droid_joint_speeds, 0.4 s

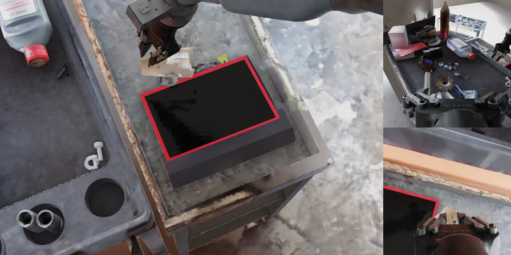R joints -157 -80 86 65 39 -10 -46, 546 28 -78, 2 30 -95, 89 43 15, 22. L joints 143 -53 -112 -121 -53 35 52, 291 455 174, 73 -33 -59, -38 -92 5, 102. Camera 79 25 865, 31 -6 -95, -18 -98 0

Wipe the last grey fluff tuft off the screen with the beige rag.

[0.08, -0.04, -0.10, 0.19, -0.16, 0.00, 0.02, 0.84, 0.00, 0.00, 0.00, 0.00, 0.00, 0.00, 0.00, 0.00]
